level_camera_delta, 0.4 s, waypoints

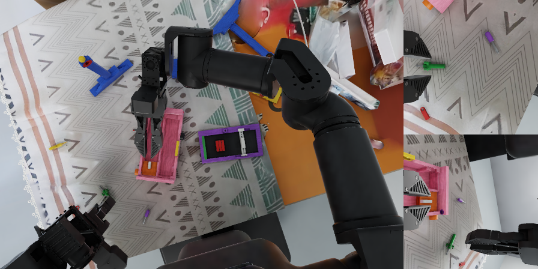R -139 729 -50, -11 50 -86, -99 -1 12, 15. L -267 732 -199, -11 99 10, -78 -2 -63, 27. Camera 808, 1 100 -1, 100 -1 0

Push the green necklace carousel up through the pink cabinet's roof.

R500500500500500500501 L503503494500501499501
